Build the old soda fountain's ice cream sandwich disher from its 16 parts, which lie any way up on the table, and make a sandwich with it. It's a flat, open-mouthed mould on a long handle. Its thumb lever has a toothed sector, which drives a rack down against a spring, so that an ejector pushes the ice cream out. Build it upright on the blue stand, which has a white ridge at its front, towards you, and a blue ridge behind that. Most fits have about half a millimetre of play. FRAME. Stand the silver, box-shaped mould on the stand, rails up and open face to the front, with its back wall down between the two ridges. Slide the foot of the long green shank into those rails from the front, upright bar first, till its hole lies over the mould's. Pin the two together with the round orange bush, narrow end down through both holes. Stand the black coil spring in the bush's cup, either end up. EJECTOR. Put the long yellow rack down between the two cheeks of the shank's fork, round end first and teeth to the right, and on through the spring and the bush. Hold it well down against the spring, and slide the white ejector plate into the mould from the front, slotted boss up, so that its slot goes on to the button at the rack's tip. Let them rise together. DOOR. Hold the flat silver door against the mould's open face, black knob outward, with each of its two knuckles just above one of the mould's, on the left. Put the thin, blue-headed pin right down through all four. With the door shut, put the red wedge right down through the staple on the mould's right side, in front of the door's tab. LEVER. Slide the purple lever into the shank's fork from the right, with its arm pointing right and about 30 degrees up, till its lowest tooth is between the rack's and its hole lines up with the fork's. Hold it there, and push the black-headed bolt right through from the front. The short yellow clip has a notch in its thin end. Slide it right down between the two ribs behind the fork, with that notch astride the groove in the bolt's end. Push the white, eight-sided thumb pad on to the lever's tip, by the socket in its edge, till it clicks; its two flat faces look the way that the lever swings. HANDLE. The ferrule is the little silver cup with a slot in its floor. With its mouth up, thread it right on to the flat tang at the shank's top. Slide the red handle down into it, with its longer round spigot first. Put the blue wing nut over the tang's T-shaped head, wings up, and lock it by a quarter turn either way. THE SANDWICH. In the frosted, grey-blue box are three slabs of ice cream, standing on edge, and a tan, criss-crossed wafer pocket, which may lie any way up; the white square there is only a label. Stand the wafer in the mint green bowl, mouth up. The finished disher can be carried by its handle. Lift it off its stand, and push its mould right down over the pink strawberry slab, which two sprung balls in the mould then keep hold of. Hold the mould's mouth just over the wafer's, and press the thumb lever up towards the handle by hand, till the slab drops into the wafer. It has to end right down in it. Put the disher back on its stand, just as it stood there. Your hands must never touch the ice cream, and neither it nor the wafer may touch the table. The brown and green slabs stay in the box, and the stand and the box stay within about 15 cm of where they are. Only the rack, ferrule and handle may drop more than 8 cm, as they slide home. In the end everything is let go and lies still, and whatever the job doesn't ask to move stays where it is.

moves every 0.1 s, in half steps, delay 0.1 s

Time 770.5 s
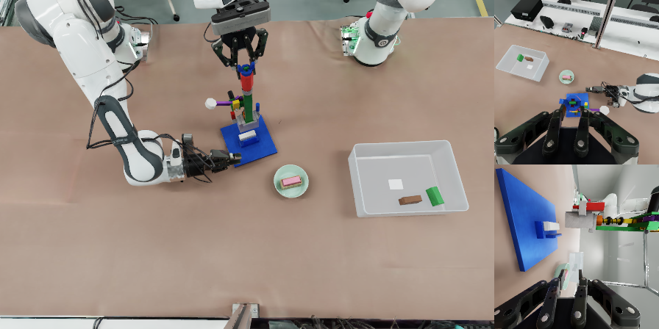C569 R483729342597513519512401508030e383631402 L491659371515590459406500467031e586592458

R494490506 L493514480494494499490
R494492506 L493514480494494499490
R495494504 L493514480494494499490
R499496502 L493512480494494499490
L493508480494496499490
L494500483494498499490
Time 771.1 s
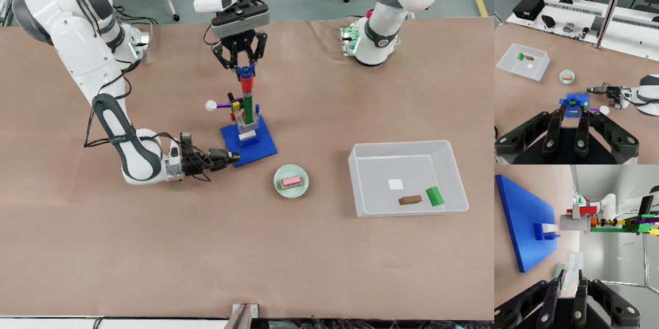C569 R482728343597513519512401507030e382630402 L491661371516590458407500464031e585593457

L496494484494498499490
L497492485
L499490486
L501492487
L501492487
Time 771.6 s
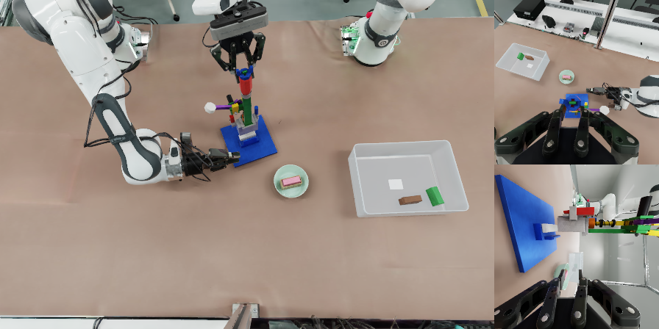C569 R482728343597513519512401507030e382630402 L490661371516589458407500464031e584593457

L501492487
L501492487
L501492487
L501492487
L501494487
L502496489
L501498494
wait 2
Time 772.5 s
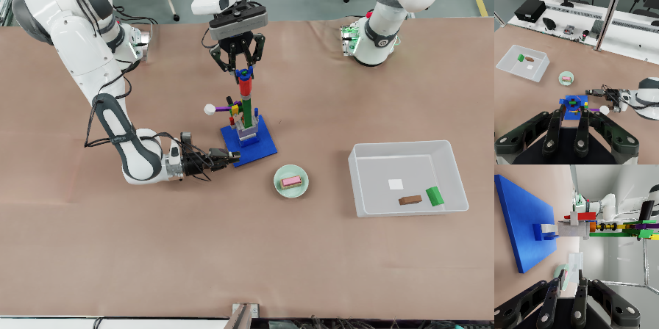C569 R482728343597513519512401507030e382630402 L490661369516589457407499464031e584593457

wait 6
L502502501
L502504501
L501508503
L501512503
L500514504
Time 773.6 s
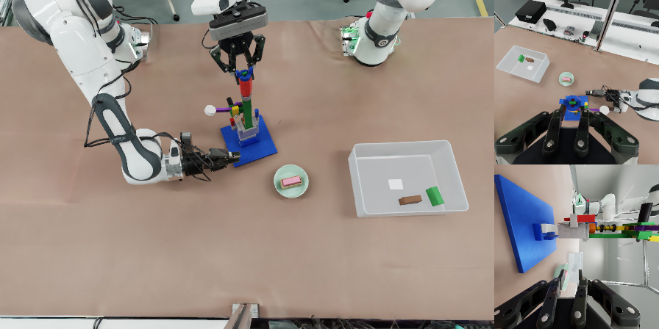C569 R482728343597513519512401507030e382630402 L490661369517588456407500463031e584594457

L500518504
L500518504
L500518504
L500516504
L500516504
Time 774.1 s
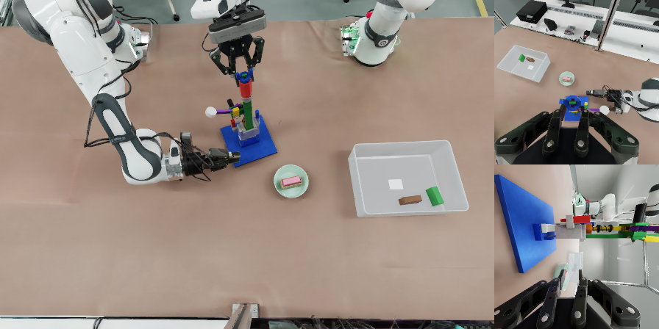C569 R482728343597513519512401507030e382630402 L490663369518588456407501463031e583594457

L500514504
L501512505
L501510505
L501510505
L503510506
L503510506
L503510506
L503510506
L503510506
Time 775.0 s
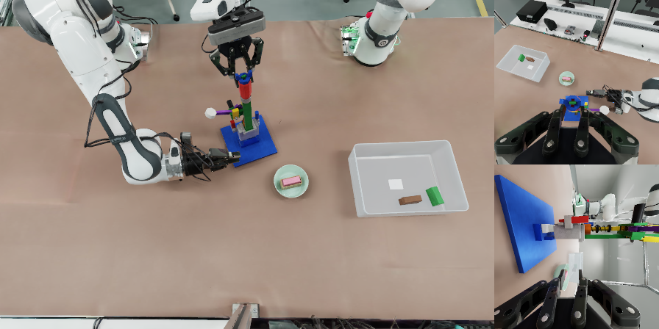C569 R482728343597513519512401507030e382630402 L489664369518588456407500463031e582594457

L503508506
L506504506
L506498506
L506496506
L506496506
